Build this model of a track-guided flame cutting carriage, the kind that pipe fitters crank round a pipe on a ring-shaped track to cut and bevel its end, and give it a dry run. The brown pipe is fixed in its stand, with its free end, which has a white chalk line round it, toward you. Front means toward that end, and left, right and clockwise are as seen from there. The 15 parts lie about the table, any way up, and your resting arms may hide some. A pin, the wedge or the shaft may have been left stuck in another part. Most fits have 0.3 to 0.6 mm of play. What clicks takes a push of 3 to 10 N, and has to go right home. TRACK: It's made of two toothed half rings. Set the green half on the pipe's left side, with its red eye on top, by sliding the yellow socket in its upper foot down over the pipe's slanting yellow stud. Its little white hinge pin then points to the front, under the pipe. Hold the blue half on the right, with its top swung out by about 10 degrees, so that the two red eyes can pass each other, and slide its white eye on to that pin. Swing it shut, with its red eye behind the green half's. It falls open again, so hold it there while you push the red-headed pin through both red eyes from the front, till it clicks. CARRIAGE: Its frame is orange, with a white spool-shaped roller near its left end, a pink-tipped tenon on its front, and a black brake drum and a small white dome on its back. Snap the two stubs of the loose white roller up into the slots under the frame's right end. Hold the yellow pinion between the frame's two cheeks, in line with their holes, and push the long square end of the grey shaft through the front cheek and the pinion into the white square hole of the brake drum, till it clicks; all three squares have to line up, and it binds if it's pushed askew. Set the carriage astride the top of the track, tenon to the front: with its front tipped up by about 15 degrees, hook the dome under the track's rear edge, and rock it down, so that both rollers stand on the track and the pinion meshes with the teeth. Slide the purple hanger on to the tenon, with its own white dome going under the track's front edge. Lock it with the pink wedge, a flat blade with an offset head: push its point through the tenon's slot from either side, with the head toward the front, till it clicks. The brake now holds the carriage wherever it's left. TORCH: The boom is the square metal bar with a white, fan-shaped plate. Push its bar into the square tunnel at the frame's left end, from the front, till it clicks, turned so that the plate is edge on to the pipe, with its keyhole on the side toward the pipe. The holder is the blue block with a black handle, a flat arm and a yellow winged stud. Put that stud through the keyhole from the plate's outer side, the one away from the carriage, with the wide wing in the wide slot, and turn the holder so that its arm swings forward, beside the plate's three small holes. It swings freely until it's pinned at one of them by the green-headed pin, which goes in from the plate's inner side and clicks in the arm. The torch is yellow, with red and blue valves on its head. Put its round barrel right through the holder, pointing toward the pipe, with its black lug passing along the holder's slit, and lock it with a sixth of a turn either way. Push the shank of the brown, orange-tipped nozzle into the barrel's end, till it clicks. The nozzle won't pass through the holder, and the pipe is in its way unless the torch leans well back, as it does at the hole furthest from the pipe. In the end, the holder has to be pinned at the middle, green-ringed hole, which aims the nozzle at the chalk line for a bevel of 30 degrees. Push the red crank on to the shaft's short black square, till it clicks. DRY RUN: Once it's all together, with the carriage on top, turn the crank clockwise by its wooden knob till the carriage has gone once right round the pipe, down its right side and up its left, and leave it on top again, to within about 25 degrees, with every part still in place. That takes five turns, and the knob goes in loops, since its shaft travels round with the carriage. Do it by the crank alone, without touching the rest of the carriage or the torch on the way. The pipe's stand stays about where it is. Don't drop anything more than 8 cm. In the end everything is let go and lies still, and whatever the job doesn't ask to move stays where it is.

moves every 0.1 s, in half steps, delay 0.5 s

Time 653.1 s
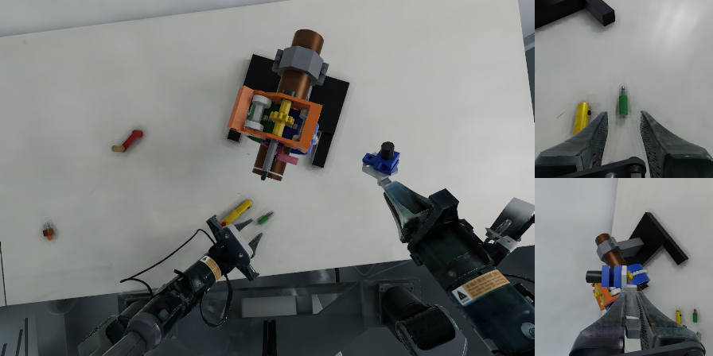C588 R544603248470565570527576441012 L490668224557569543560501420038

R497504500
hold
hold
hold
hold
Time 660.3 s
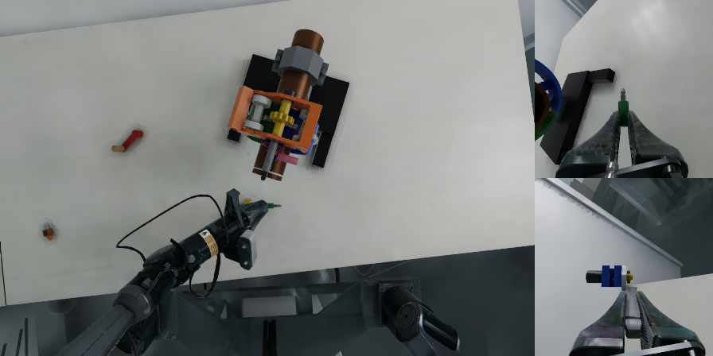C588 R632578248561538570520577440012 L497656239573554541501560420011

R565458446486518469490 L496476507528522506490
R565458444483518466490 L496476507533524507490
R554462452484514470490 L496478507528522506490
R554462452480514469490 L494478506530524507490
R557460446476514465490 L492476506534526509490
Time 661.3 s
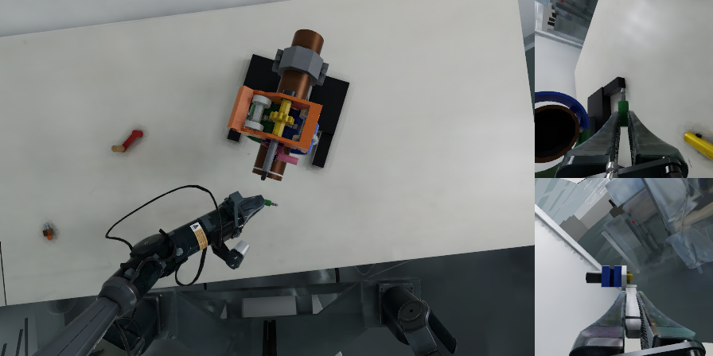C588 R658568228586523546527556422012 L496650242580548536474582449011

R537472475459502465490 L483482500540532511490
R531476483458500466490 L482484499540532511490
R525482494459496467490 L480486497540532514490
R521490501458494469490 L480486494540532514490
R517500511458490472490 L477488494540532514490
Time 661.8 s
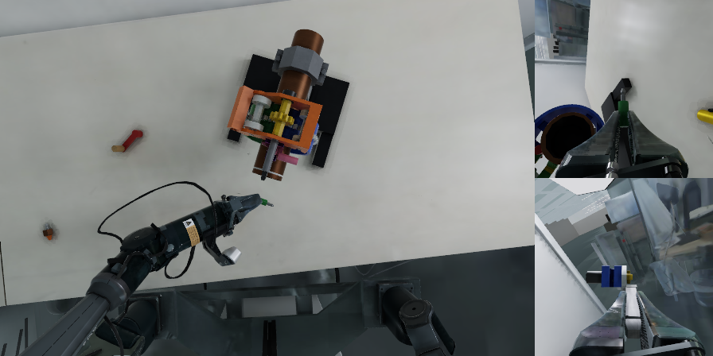C588 R667565219592514537530534411012 L494647243582547532461588473011

R513510521456488476490 L476490493538532513490
R507518530456484476490 L473492493538532513490
R503520537458482477490 L472494491537534514490
R497526545458480477490 L470496490538534516490
R493528549459478479490 L469496489538534516490
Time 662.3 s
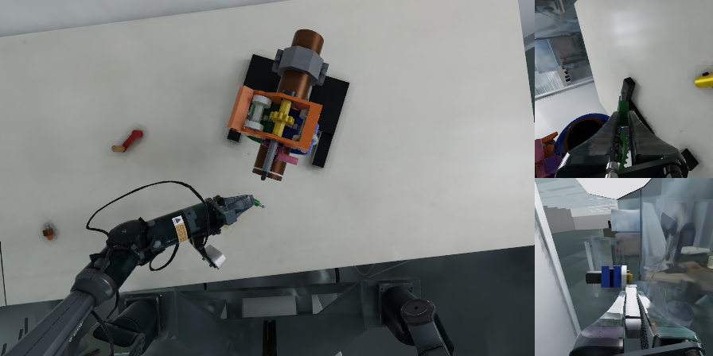C588 R673562217593505536536500407012 L490645243584547526450586506011

R487530555462476482490 L473500487533530513490
R482530555467476484490 L477504486525524511490
R482524549475478486490 L484504487520518509490
R483520540480482489490 L492506489513512504490
R484516533486486491490 L499508490506506503490
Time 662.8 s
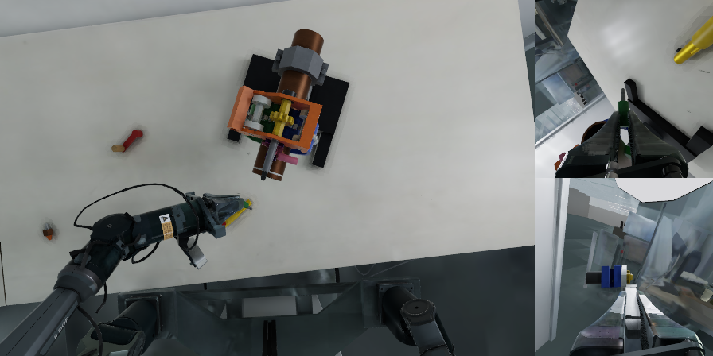C588 R675566224589503545544467416012 L485644241585549519448575539011

R484514527489488494490 L501510487
R486512523490490496490 L501512487
R487512521493490496490 L501514487
R489512520494490497490 L503514489
R489510520494490497490 L503516489
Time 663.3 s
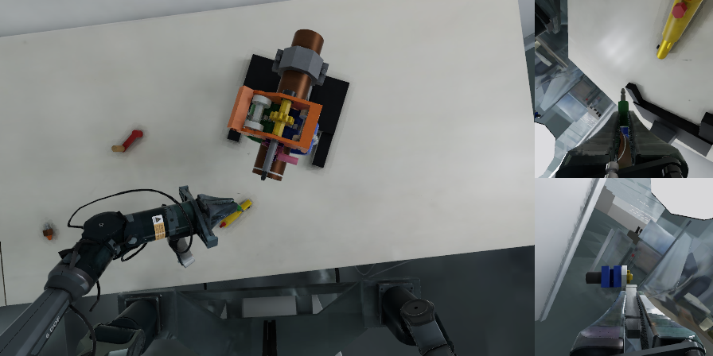C588 R673571234582505557550446432012 L483644240584552515450564558011

R489510520496492499490 L501518490
R490506516497494500490 L499518490
R493504510 L497516492
R494502506 L496514493
R496500504 L497512494
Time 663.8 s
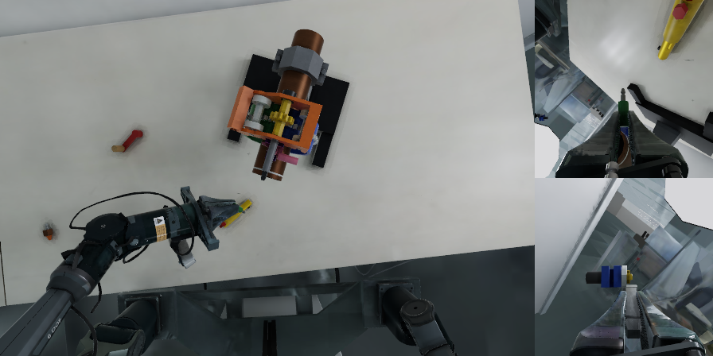C588 R671573238579506561552439440012 L483645239585551515451563560011

R496500504 L497512494
R496500501 L496510496
L497506497
hold
hold
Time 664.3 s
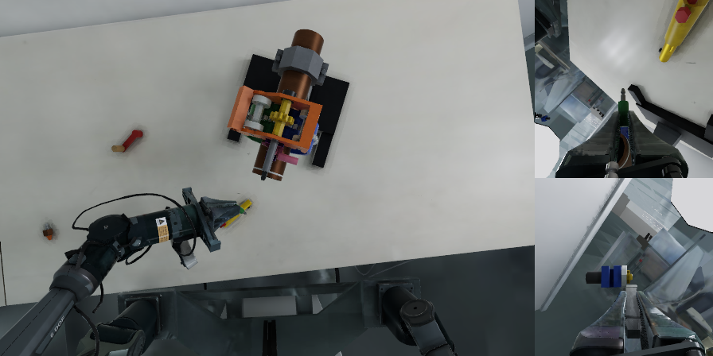C588 R670574239577507563552437443012 L484645238585551515451563560011

hold
hold
R486514523492490494490
R472528545482478490490
R473528544480480489490
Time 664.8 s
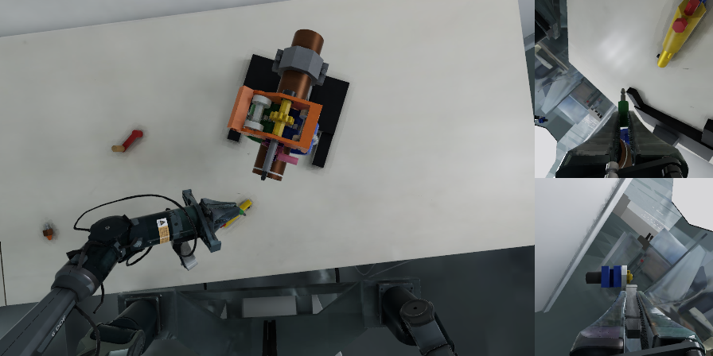C588 R670575240577507564554438442012 L484647237584552514450564559011

R469534548480478489490
R465542552477474489490
R469538545480478489490
R463540548480476489490
R458542551479472487490
R459538547482474490490
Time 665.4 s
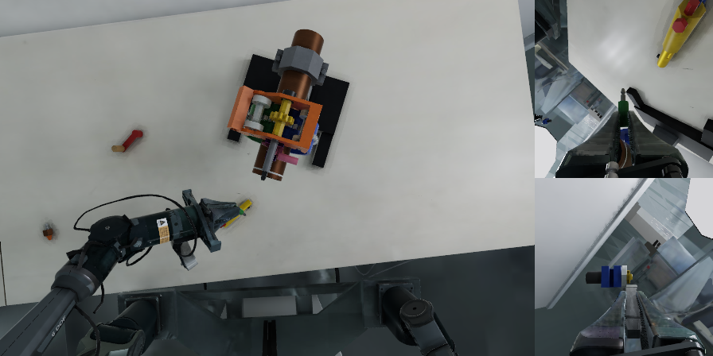C588 R665578246571509570556432452012 L484647237584552514450564559011

R453542547482474490490
R450544547482472490490
R453542544484474490490
R448542541484472490490
R442544541484472490490
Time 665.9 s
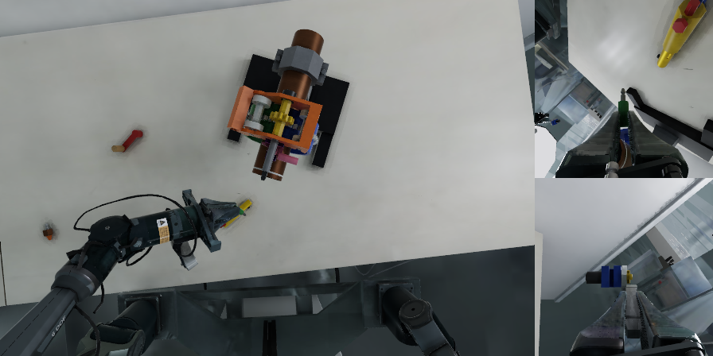C588 R658584255559513579557423470012 L484647237584552514450564558011

R445542538484472490490
R441544537486472491490
R438544537486470491490
R438542534487472490490
R435542531487470490490
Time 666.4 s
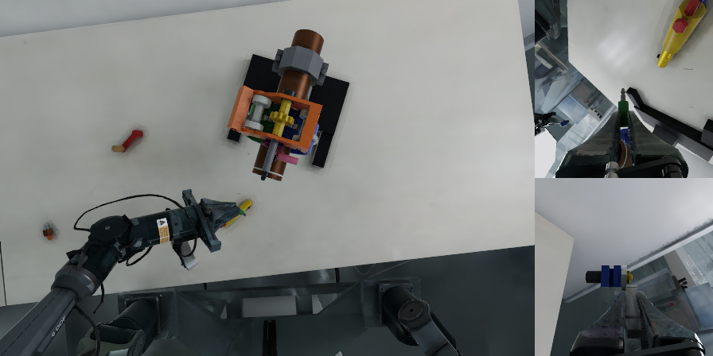C588 R646593266542520589556417493012 L484647237584552514450564558011

R432544528487470490490
R433542527489470492490
R431544524489470492490
R428544521490470493490
R428542518490470493490
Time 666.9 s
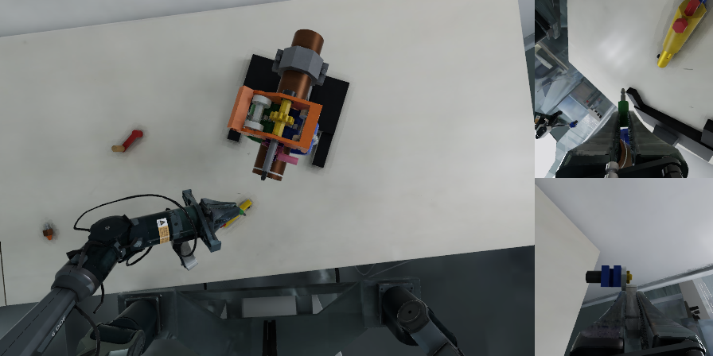C588 R632601273524527593550414512012 L484647237584552514450564558011

R425542515490468493490
R424540514490468493490
R424540511493468493490
R422540507493468493490
R421542503493468493490
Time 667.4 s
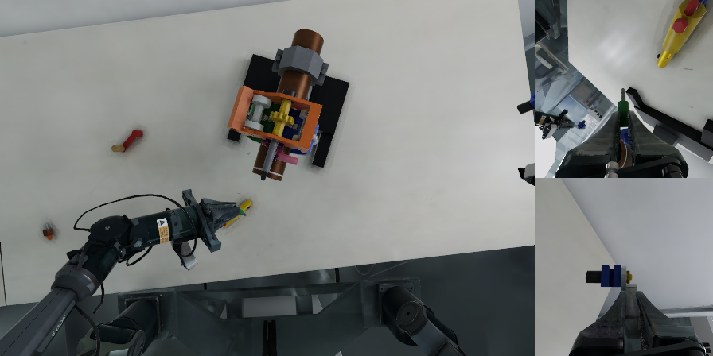C588 R617609279504533594541413528012 L484647237584552514450564558011

R422540501492470494490
R421538500493468496490
R419538496493468496490
R419538493494468494490
R419538490494468494490
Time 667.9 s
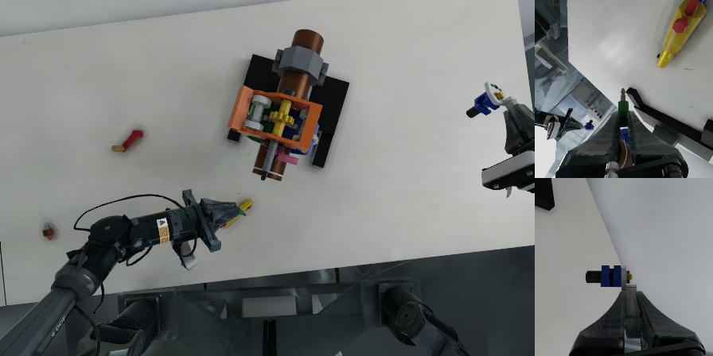C588 R600616281484538591529414541012 L484647237584552514450564558011

R421538486493468496490
R421536483494468497490
R421536480494468497490
R419534476494466497490
R421534474494466497490
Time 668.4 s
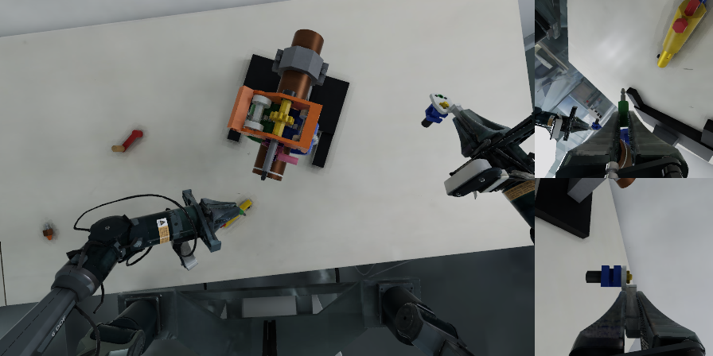C588 R583623280465543583516415550012 L484647237584552514450564558011

R421532472496466499490
R422532467496468499490
R422532465496468499490
R422532462496468499490
R424530457496466499490
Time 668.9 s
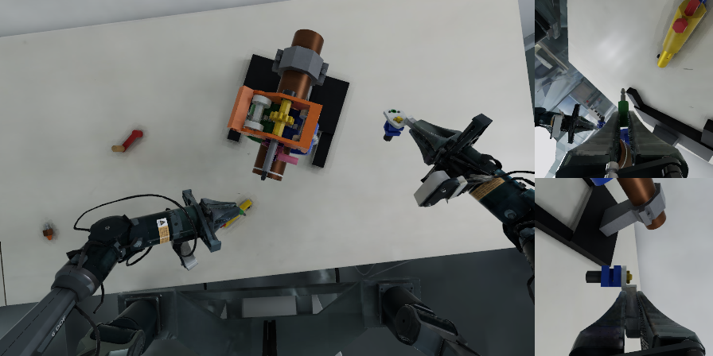C588 R566629277448547571502417556012 L484647237584552514450564558011

R425530456496466501490
R425528453496466501490
R428528450496468501490
R428528448496468501490
R452520463497478500490
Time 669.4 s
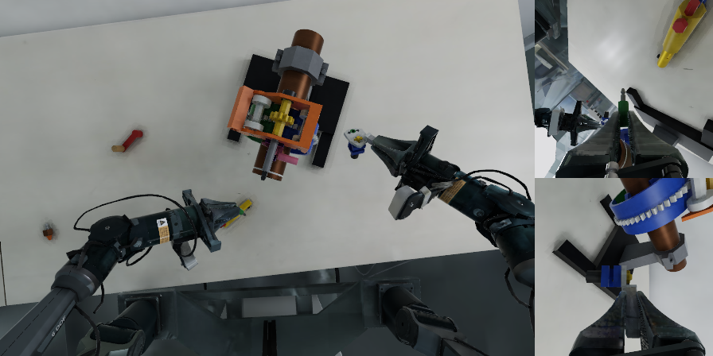C588 R549634270433549556487419557012 L484647237584552514450564558011

R453520462497478500490
R448520456496476501490
R436524445494470503490
R452518458496478501490
R453518456496478501490
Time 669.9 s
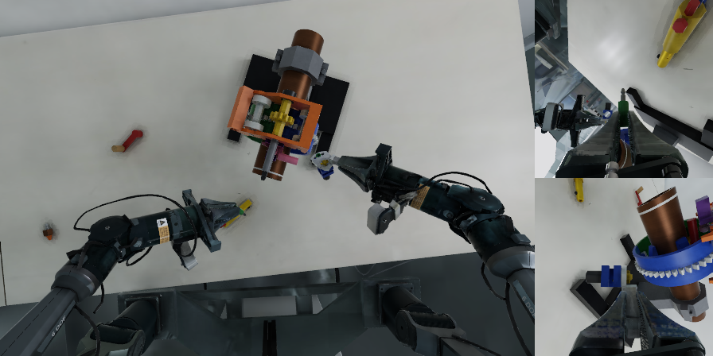C588 R533639260422550537475420554012 L484647237584552514450564558011

R449520452496476501490
R439522442494472503490
R455518455494478503490
R453516456496480504490
R449516455496482504490
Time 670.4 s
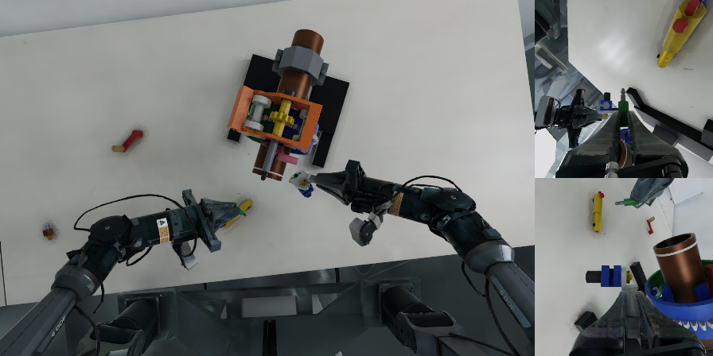C588 R523642251416550523467421551012 L484647237584552514450564558011

R446516455496482504490
R453512462494486506490
R460510472494490503490
R466510483494494503490
R470508490
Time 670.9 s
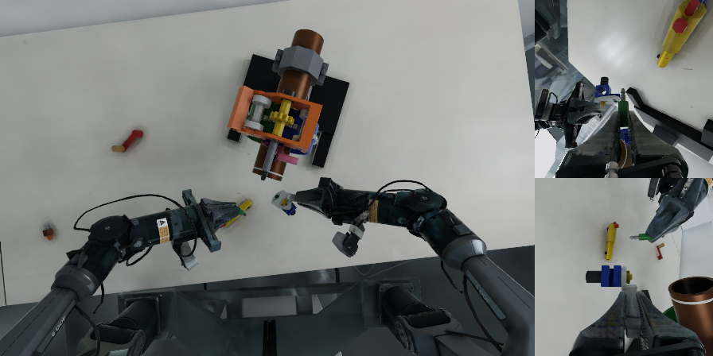C588 R512645241413550506459422547012 L484647237584552514450564558011

R475506497
R479504501
R482506504501502501490
R483508506500500500490
R483508506
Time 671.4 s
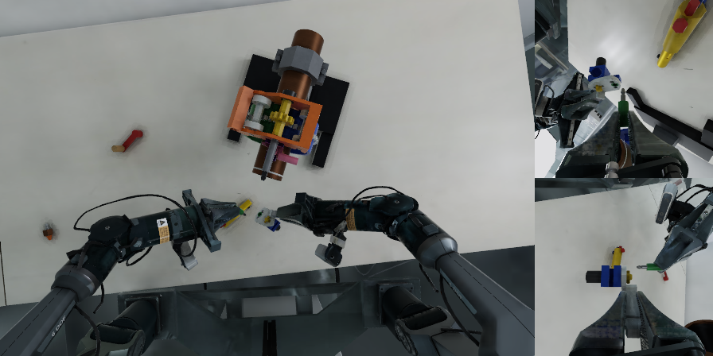C588 R503648233413548496455423545012 L484647237584552514450564558011

R487506507
R492506508
R497504511
R497504511
R499504513
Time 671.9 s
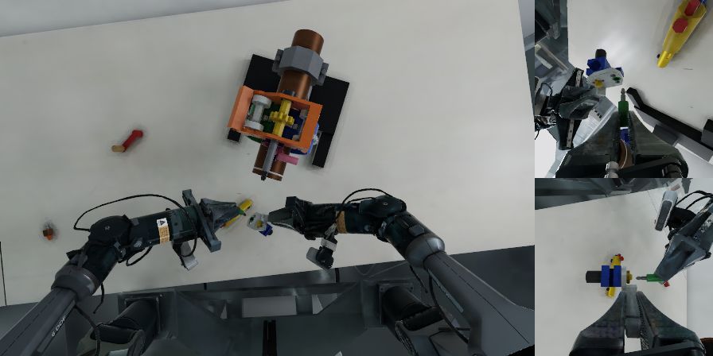C588 R499648231412547493455423546012 L484647237584552514450564558011

R499504513
R499504510
R500502506
hold
hold
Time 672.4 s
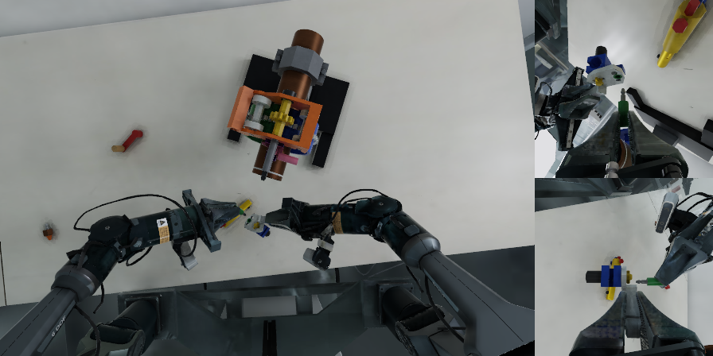C588 R498648231412547493455423546012 L484647237584552514450564558011

hold
L501502499
L506506497499502499490
L507508496
L507508496499502501490
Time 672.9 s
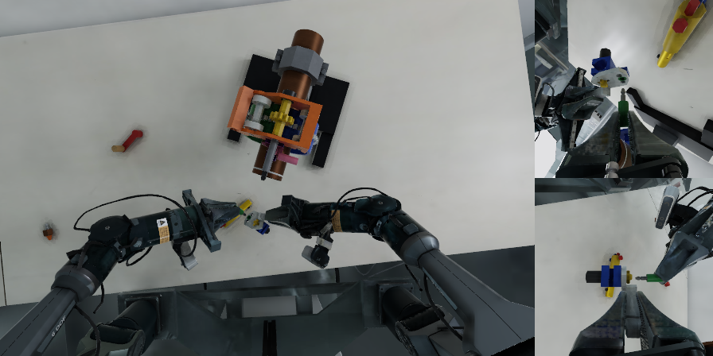C588 R497649232412547494456423546012 L484647237584552514450564558011

L508506494
L508508494499504501490
L507506496
L504502499
hold
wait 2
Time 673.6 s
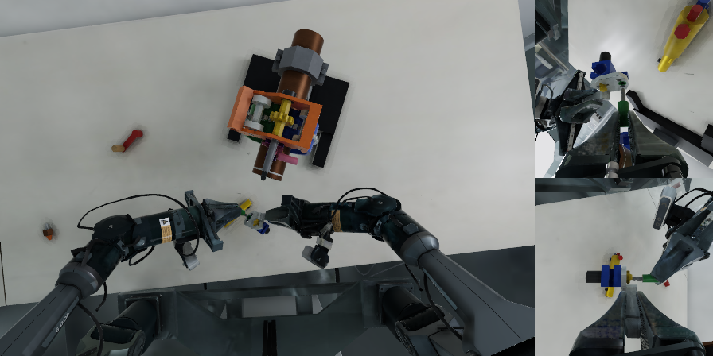C588 R497649232412547494456423546012 L484648237584552513450565557011

hold
L504498501503502500490
L504500501
L504502499
L504504499
L503504500
L504506499
L503508497
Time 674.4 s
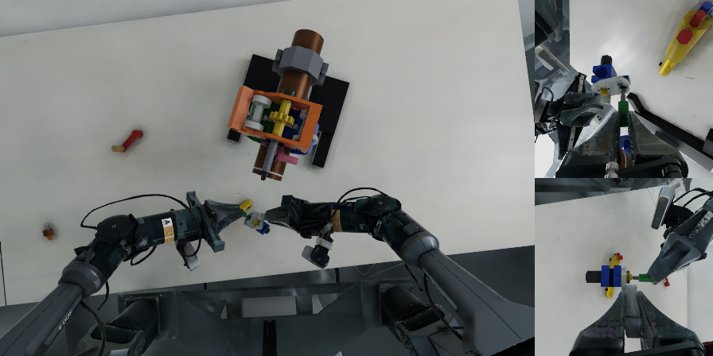C588 R497649232412547494456423546012 L485649236584553512451566557011

L503508494
L504508493
L503506492
L501504493
R499496499 L501504493
